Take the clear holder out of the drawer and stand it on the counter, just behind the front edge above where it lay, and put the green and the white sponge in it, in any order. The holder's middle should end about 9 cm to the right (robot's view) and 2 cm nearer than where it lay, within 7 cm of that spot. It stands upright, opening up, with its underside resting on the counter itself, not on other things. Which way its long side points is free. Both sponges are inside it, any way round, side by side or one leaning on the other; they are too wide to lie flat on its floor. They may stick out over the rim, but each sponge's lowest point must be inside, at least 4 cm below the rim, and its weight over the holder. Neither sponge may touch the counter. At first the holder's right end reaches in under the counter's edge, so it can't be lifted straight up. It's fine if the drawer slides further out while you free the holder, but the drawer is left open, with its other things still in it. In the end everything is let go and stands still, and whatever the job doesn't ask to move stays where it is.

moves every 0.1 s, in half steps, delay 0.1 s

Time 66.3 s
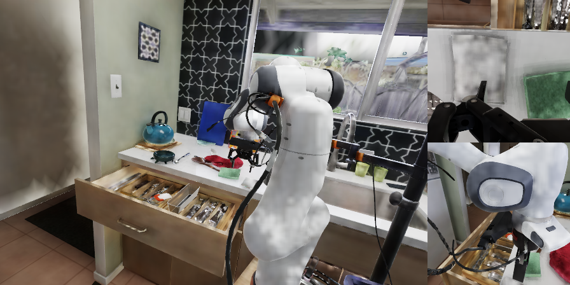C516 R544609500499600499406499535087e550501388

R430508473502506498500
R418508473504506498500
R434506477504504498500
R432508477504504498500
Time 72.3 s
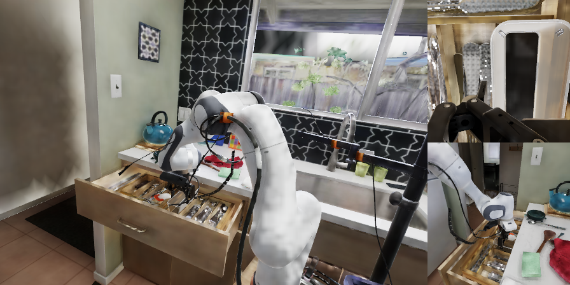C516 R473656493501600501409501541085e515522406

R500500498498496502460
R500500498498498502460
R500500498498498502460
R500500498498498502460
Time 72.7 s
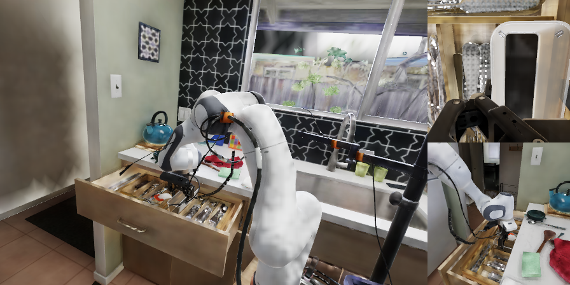C516 R473656493501600501408500539076e515522406

hold
hold
hold
hold
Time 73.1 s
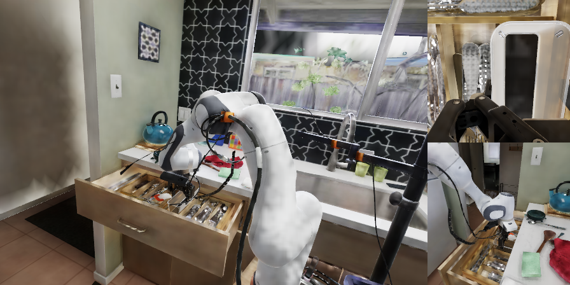C516 R473656493500600500408500539076e516522407

R500480496488498504490
R500458496476498508490
R494440484468500512490
R490430474466500514490
R480440448474500510490
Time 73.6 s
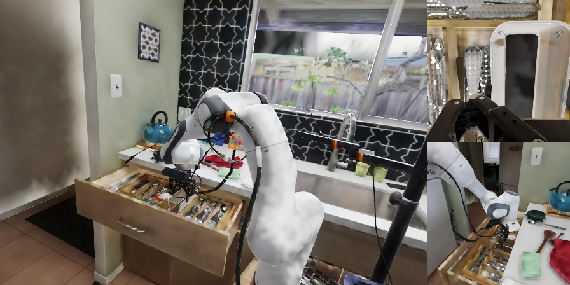C516 R472651491494599488408500539076e518521408

R469454426482500506490
R467468418490500502490
R463460406492504502490
R459446398492510502490
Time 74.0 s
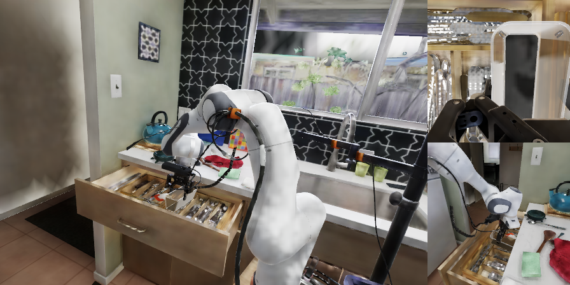C516 R469647483491598480408500538076e521518406

R465418406496522500490
R473398418498532498490
R489382438504544494490
R506378454506552490490
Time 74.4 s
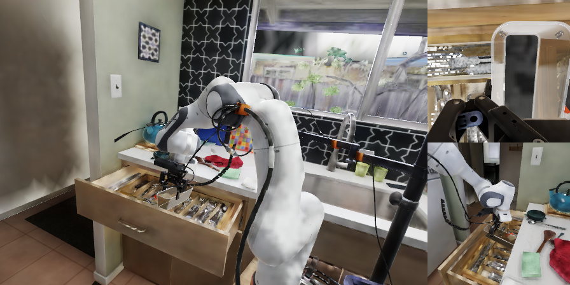C516 R462638475488597480411498545076e523513400

R520380470510556486490
R526386478510558482490
R530400492510560482490
R530410506508560482490
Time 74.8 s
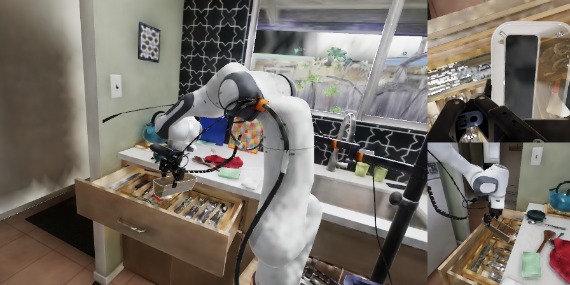C516 R460619473487599489427498569076e530506391

R530428524506560484490
R530440540504560486490
R528450558502562486490
R527456570500562486490
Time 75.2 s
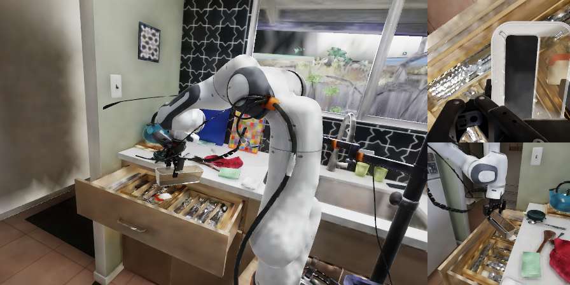C516 R463610477488599494446498584076e534504388

R525460580500562486490
R523464590500562486490
R523470594500562486490
R525472596500562484490
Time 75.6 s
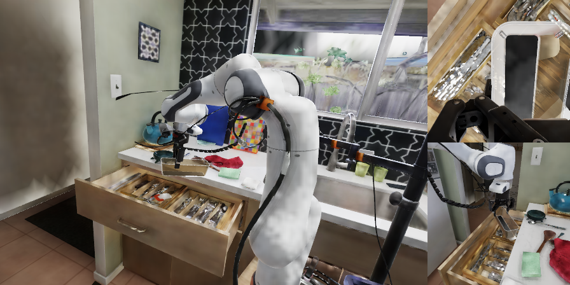C516 R465603488488599498472499596076e532505390

R525478596500562484490
R525480596500562484490
R529490598500556486490
R533498600498552488490
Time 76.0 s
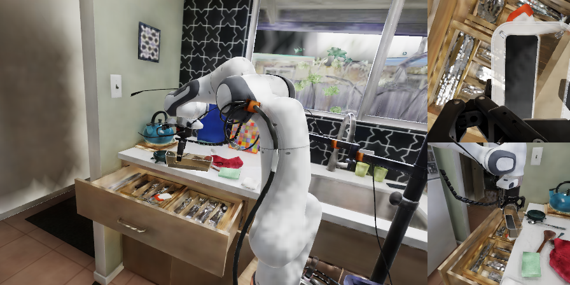C516 R468600501491600500499500600076e528509396

R533504598498548490490
R531514596498548492490
R529522592498546494490
R525524582498544494490
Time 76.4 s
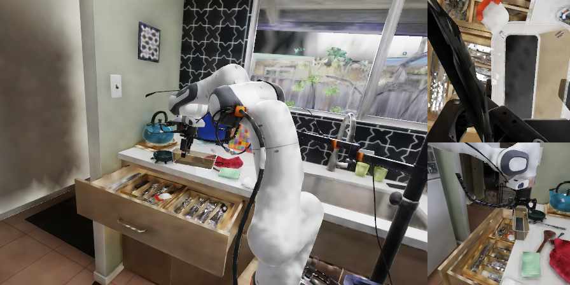C516 R474601516494600502522499597076e524516405

R517518560498534496490
R508524540498524496490
R502526524498518496490
R502528516498514496490
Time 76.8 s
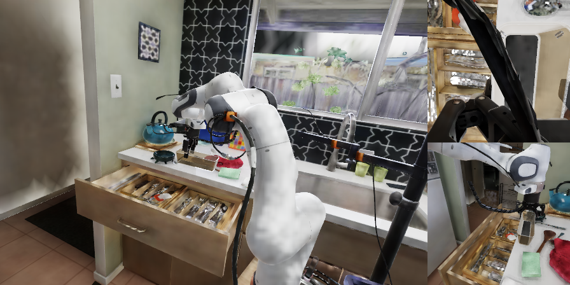C516 R477605524494600502532500595076e522521411

R502526514498512496490
R502518512500512496490
R500514512500510496490
R500512510502510498490
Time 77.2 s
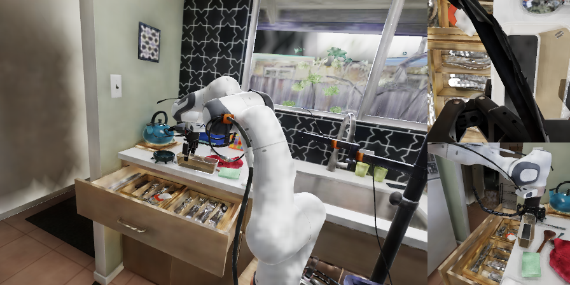C516 R477610525495600501533501594076e521523413

R498512508502510498490
R500514508502510498490
R500516506502510498490
R500512506502510498490
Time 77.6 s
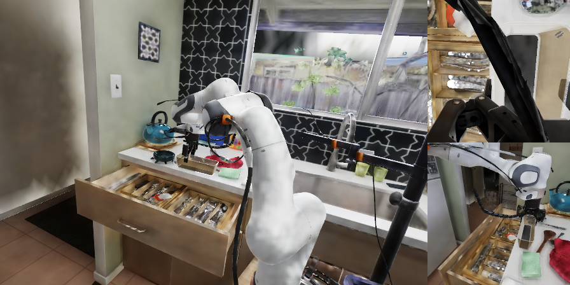C516 R477612525495600501534501594076e520524413

R500508504502510498490
R502502502502508498490
R502500502502508498490
R502500502502508498490
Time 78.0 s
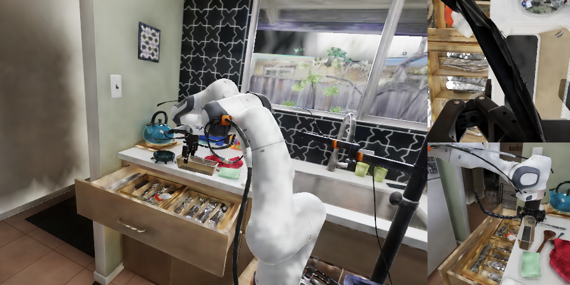C516 R477613525495600501534501594076e520524414

R502500502502508498514
R502500502502508498512
R502500500502506498512
R502502498500504498506
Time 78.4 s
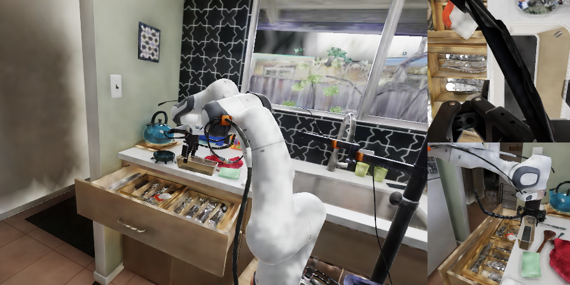C516 R477613526495600501536501593085e520524414

hold
R500502496
R500502496
hold
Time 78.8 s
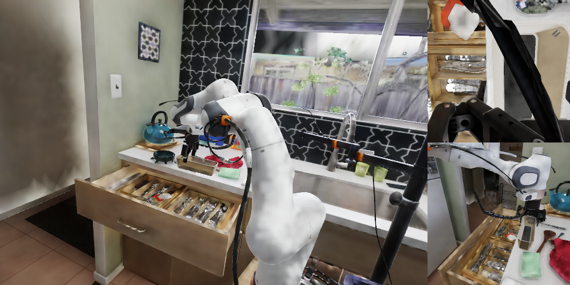C516 R477613526496600502538500593088e520524413

hold
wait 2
R506456498
R510414496
R536408488504498496500
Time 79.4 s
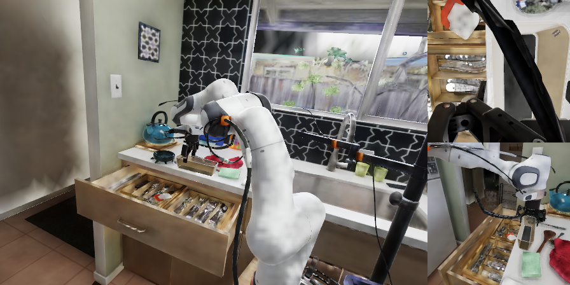C516 R477612526496600502538500593088e520524413

R562416475508496494500
R580438465510496494500
R590462455510494494500
R594476451510492494500
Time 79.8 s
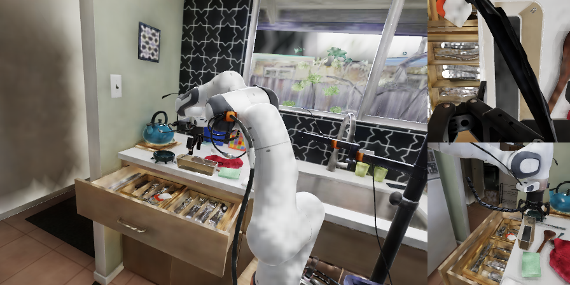C516 R485601526499600506538495592088e523518409

R594484449512490494500
R594486449512488496500
R592486447512486496500
R590484447512486496500
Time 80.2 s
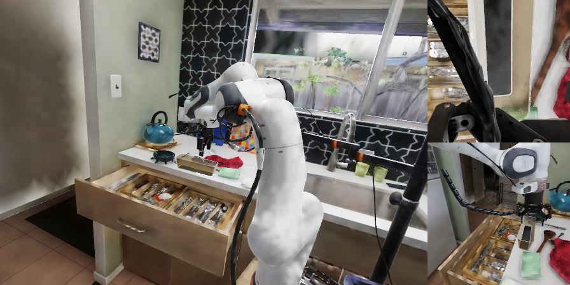C516 R501599521503599512537487592088e531510400

R590488449514486496500
R590492451514486496500
R588494451512486498500
R588500453512488498500
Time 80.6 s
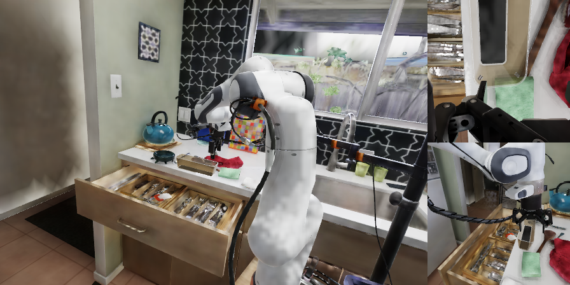C516 R514599517506598518535481592088e539505393

R586504455512488498500
R580506461510488498500
R558502470508488500500
R550500476508490500500
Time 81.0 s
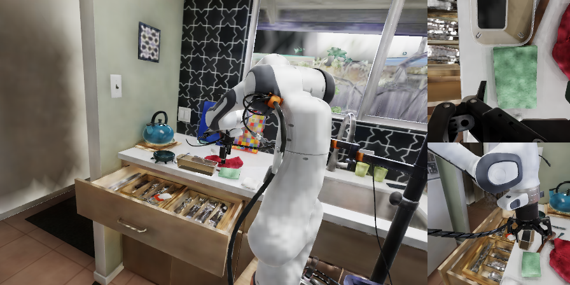C516 R527601512508597522533477592088e546502387

R544498482508490500500
R542496486508490498500
R540496488506490498500
R534492490506490498500
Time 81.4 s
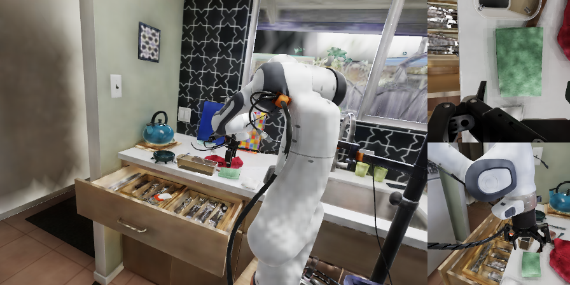C516 R533603509508597524532475592088e550500384

R530492494506490498500
R526490496506490500500
R526490496506492500500
R526490496506492498500
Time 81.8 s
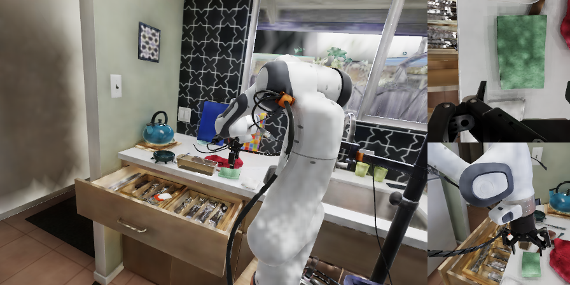C516 R537604508508597525531474591088e552500383

R526488496506492498500
R518486498506492498500
R514486500506492500500
R510484502504492500500
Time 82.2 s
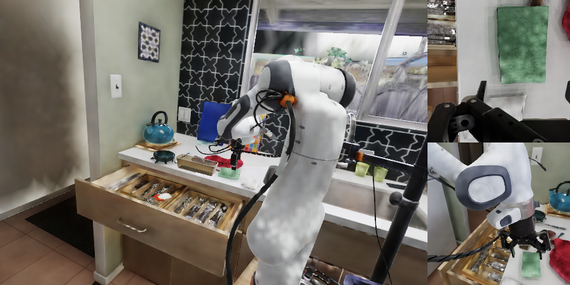C516 R539605507509596525530473591088e553500382

R510484502504492498500
R508484502504492498500
R508484502504492498500
R506486502504494500500
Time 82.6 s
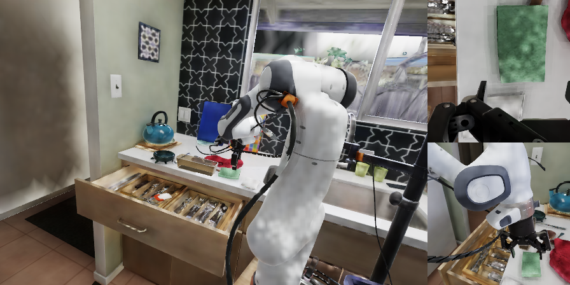C516 R540604508509596526529472592088e554500381

R504490500
R500496498
hold
hold
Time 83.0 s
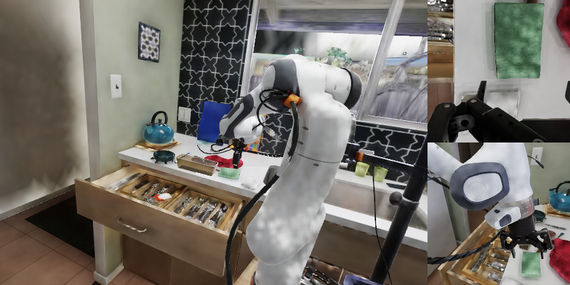C516 R541603508508596528527471592088e555499380

hold
hold
R502500504
R502500504
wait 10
R504528512490498502500
R506554522482496504500
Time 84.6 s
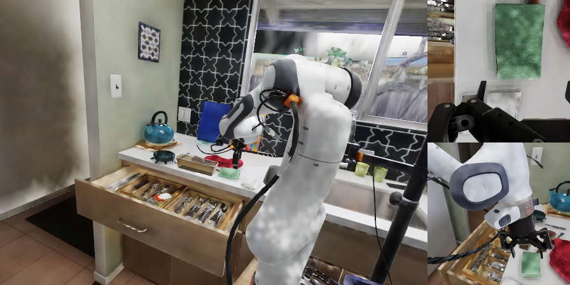C516 R540603508508596528527471592088e554500381

R508568524484496504500
R508572524488496500500
R504570520492496498500
R500564520
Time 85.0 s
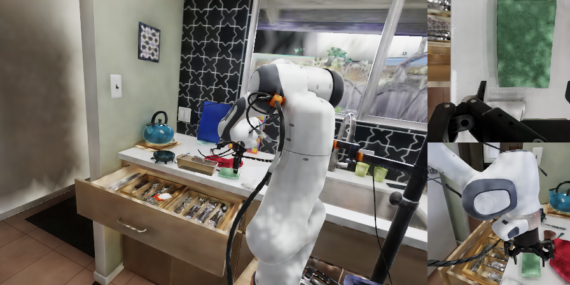C516 R542612510506597522527477594088e549501387

R500552516
R502540514
R500524510
R498510506
